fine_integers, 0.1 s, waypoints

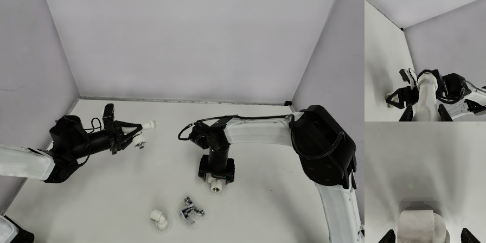R 273 -116 30, 4 -6 -100, -18 -98 6, 70. L 306 138 225, 49 -87 -2, -30 -19 94, 27. Camera -165 -2 682, 75 1 -66, 3 -100 2
27344,-11583,3014,30676,-2702,680,6986,30562,13821,22504,16273,1266,6758,2707

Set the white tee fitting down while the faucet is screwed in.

27121,-11696,2002,30559,-2602,558,7140,30528,13812,22514,16304,1254,6775,0
